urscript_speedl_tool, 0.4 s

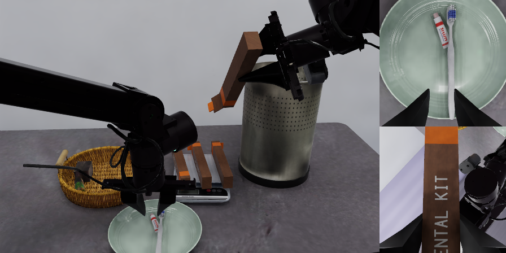R 94 167 598, -90 40 16, 15 64 -75, 35. L -77 443 550, -2 97 23, 100 2 0, 25. Camera 545, 0 42 91, 100 0 0

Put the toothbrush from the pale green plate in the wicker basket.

speedl(in_tool([0.028, -0.055, -0.047, 0.15, -0.05, 0.15]), a=5) # right
rq_move(169) # right
speedl(in_tool([0.000, 0.025, 0.107, 0.00, 0.00, -0.02]), a=5) # left
rq_move(179) # left
